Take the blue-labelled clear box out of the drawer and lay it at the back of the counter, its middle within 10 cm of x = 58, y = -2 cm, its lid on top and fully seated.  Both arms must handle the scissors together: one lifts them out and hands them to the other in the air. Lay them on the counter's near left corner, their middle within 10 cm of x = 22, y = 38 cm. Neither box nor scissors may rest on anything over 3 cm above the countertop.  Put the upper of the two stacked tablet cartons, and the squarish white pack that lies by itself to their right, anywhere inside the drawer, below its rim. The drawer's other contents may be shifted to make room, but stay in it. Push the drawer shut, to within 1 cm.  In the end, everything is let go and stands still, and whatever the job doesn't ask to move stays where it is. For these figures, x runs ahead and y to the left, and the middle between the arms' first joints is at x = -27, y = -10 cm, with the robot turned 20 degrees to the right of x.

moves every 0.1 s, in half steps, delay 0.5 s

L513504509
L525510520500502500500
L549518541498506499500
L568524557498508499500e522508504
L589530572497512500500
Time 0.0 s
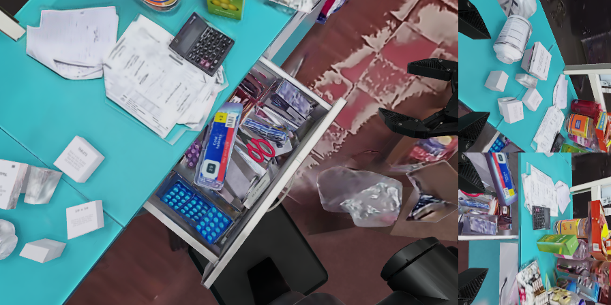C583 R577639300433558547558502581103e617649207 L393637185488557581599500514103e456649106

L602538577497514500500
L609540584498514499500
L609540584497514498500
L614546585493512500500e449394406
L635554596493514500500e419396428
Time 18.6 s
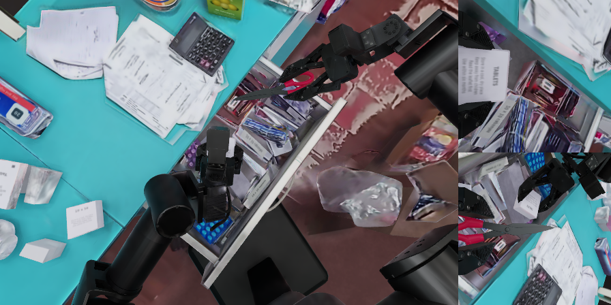C583 R535674310429569482475500597037e628621250 L496707280505584553600500491073e442654185

L496502502
L496500502
L496500502
L496500502
hold
hold
L497500500500500500514
L498500499500500500512
L498500499500500500510
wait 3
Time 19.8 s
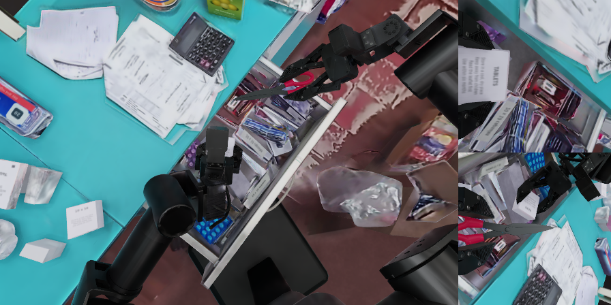C583 R535674310429569482475500597037e628621250 L496709281505584553600500492073e442654185

hold
L504484498
L502470497
L505442496
L506420495502502501500
L507408493508524499500
L506408492512544497500
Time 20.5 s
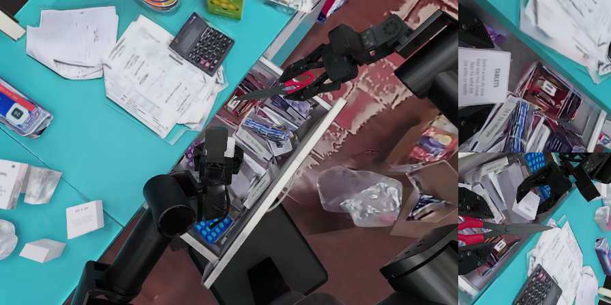C583 R535674310429569482475500597037e628621250 L495709281504585553600500492083e442654185

R488502489 L486418492514552498500
R475504477501496498490 L484426495514556498500
R452512450501492496490 L473438500510558503500e412406515
R434516435501490496490 L472440502508558503500e413388518
R415516413502484494490 L465442504505558506500
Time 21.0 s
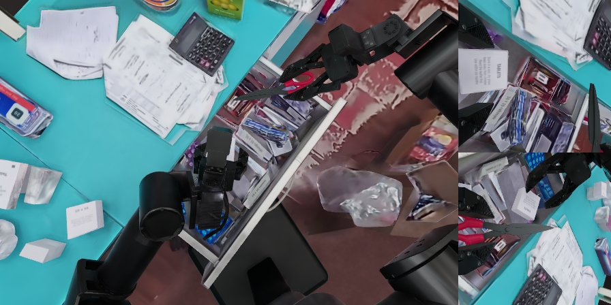C583 R535674310429569482475500597037e628621250 L498693277512584553598499480083e438650187

R405518406503482492490 L466444503503562507500
R410514410502484494490e465534521 L469450502503556507500e452394512
R419510421502486497490e459544515 L469456502503548507500e467412508
R440506446501490498481 L472472504501530506500
R459502465500494500500 L484484505500518503500
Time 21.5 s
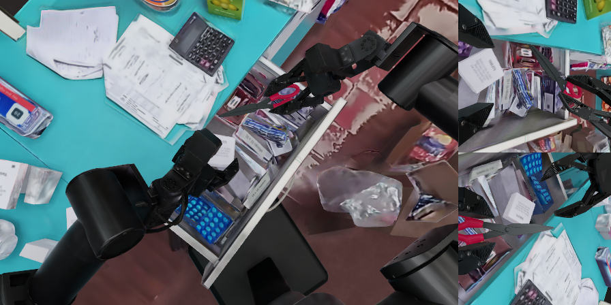C583 R525677300432571479470500596037e626622251 L497678275542579545575498434083e420632189

R481502486 L492494504500508503500
R493500493 L495498504
R502502501
hold
hold
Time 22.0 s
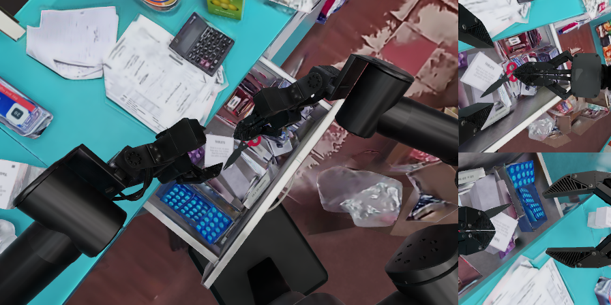C583 R506680282438574473460501592000e619628256 L493668274555580526543499410083e411612192

hold
R505508504503492500540
R508514506503486500540
R519526509502474501540
R523534512503462502525
R530548520504454501512
R532552521503446502505
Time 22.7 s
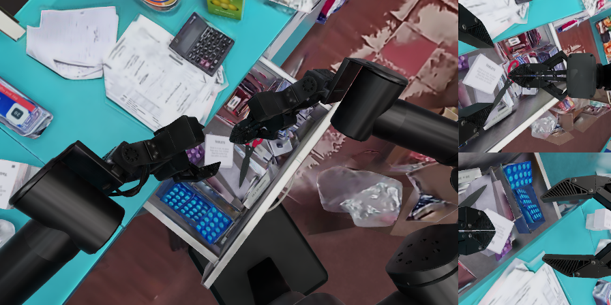C583 R505680280439574472459500591003e618630256 L492668274554580525541500409083e411611192

R532554524503444502500
R530552527505444504500
R522544524505452504500
R516536522505460504500
R511524515503472502500e449492532
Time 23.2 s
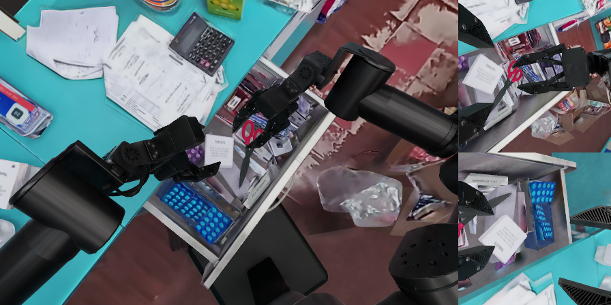C583 R511689282450574456431496572048e612632260 L492668274554580525541500409083e411611192

R506516512502484501500e467482528
R504504508500492500500
hold
R497496498
R497498498
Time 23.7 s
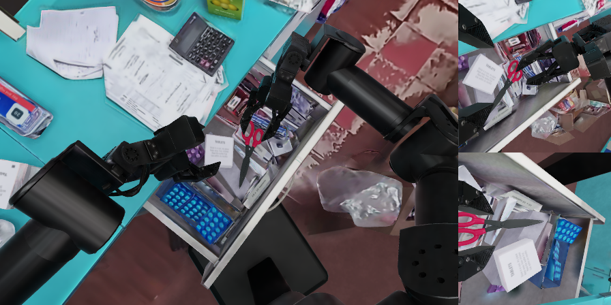C583 R519700286471575441407492536048e594638267 L492668274554580525541500409083e411611192

hold
hold
hold
hold
hold
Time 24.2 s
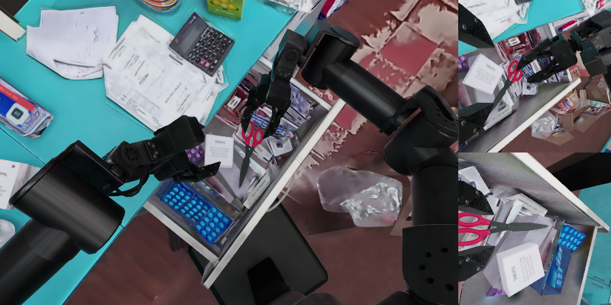C583 R520702288474576440405492531048e591637270 L492668274554580525541500409083e411611192

R499514492
R497528483
R497550473
R497562466500502500500e499506494
R498558469e498504496
R506552478
R501540486
R499536484
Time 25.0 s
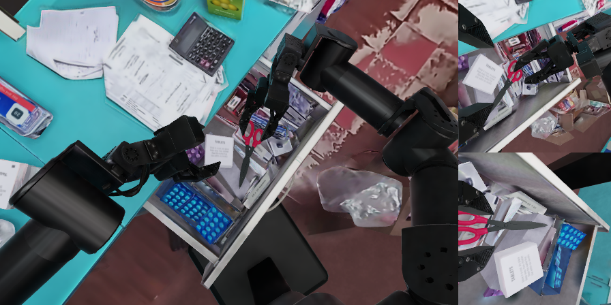C583 R518705286473575440405491531048e590638269 L492668274554580525541500409083e411611192

R501524491
R504512495
R503504500
R503504500
R503504500
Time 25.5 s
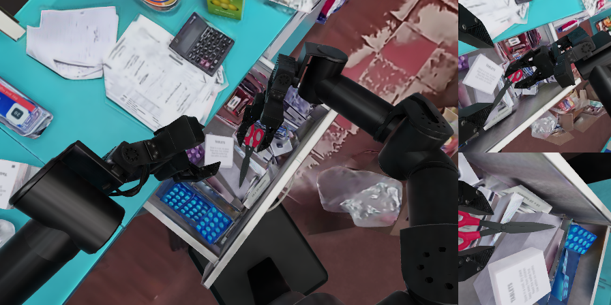C583 R517716280472575440406490532048e589640268 L492668274554580525541500409083e411611192

R503504500
R503504500
hold
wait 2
R504502505500500500494
R506502509500500500494
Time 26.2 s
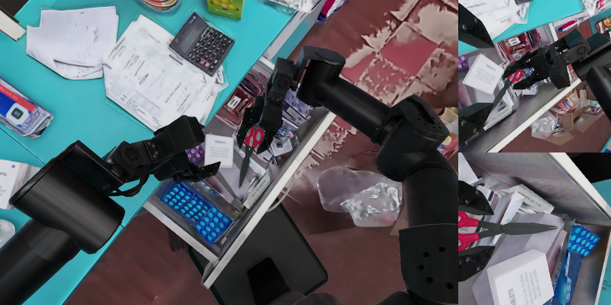C583 R517718279473575440406491532048e588641267 L492668274554580525541500409083e411611192

R504500508500500500495
R499498504
hold
R497498500
hold
R499498502
hold
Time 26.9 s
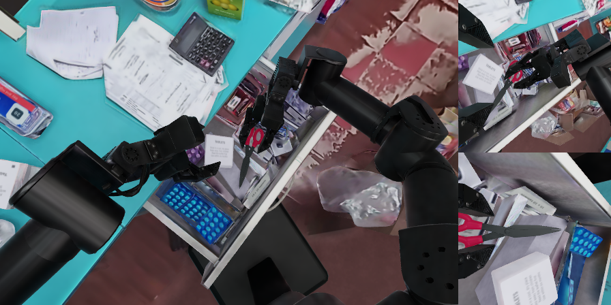C583 R519719280473575440406491532043e587641268 L492668274554580525541500409083e411611192

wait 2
R497498500500500500460
R497498500500500500460
R500500500500500500466
R500500500500500500465
R500500500500500500465
R498484496
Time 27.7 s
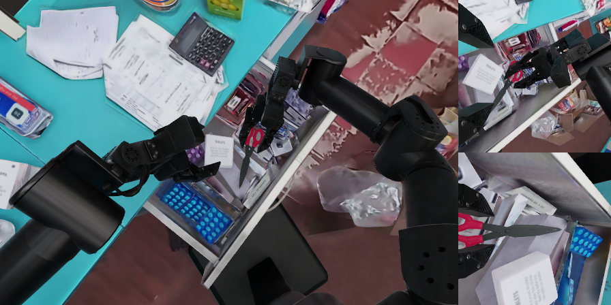C583 R518719280473575440406491531039e587641268 L492668274554580525541500409083e411611192

R497470493
R499450492503504500490
R499438492504508498490
R494422495510522493490
R488414499515536486490
R484414498512546487490
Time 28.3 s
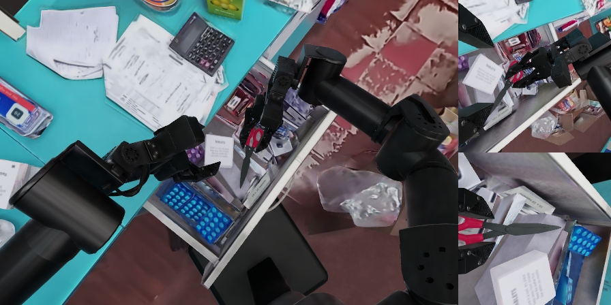C583 R518717280473575440406491531036e589639268 L492668274554580525541500409083e411611192

R475424497508552489490
R471434496503556490490
R465438497501558491490
R468448499503550492490
R472454497502540494490
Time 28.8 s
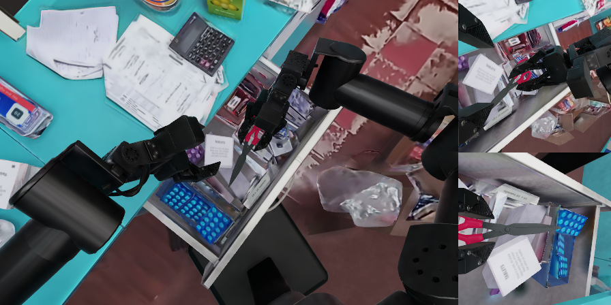C583 R515700280467582452414495551036e606630267 L492668274554580525541500409083e411611192

R476464500501528498490
R482472501503518500490
R492486501502510501490
R494492501e497510498
hold
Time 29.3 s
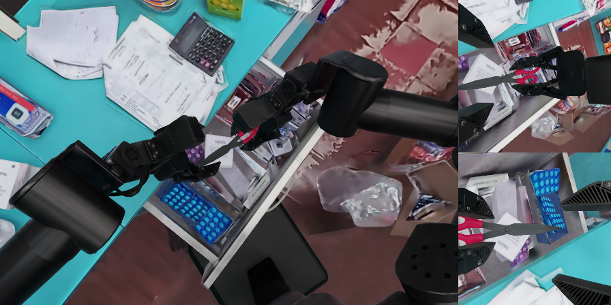C583 R508685281457586474449501586036e613622266 L492668274554580525541500409083e411611192

hold
hold
hold
hold
hold
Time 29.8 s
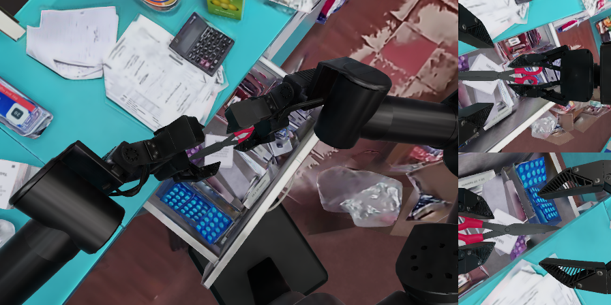C583 R505681280454586479459500591036e612624266 L492668274554580525541500409083e411611192

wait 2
L504514501501500498467
L508526503501500498467
L513548502500500497474
L519558504500502497490
L520554500
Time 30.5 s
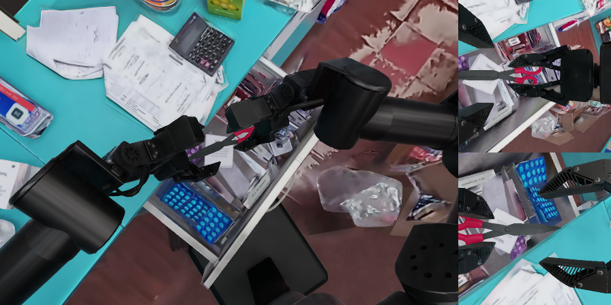C583 R505681281454587480459500591036e612625266 L492668274554580525541500409083e411611192

L516540499
L507520500
L504508498e504514495
Le502512497
L505500496
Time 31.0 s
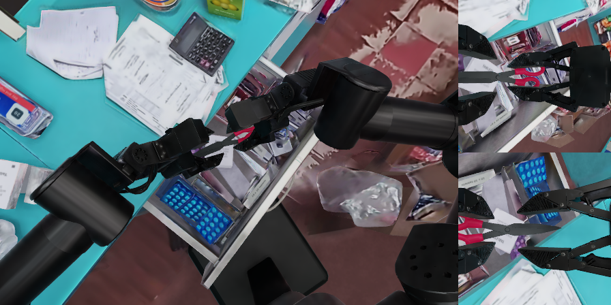C583 R505681281454587480459500591036e612625266 L494676276555579526541501409051e412615192

L504500498
hold
L501498498500500497460
L501500498500500497460
L498502499500500500460
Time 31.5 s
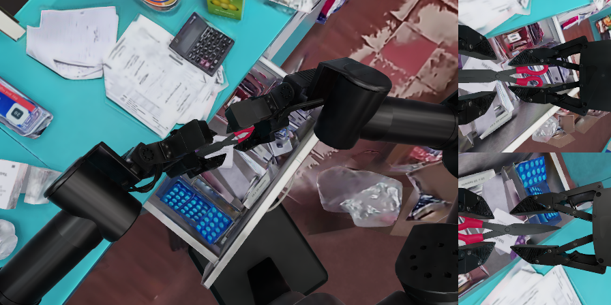C583 R505681281454587480459500591036e612625266 L495680276556579525541500409051e414618193

L500500500500500500477
L500500500500500500482
L500500500500500500482
L500500500500500500482
hold
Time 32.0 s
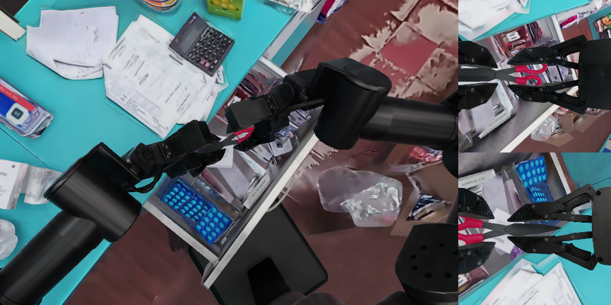C583 R505681281454587480459500591036e612625266 L496680276556579525541500409021e414618192

hold
hold
hold
R500500500500500500526
R500500500500500500526
R500500500500500500523
R500500500500500500511
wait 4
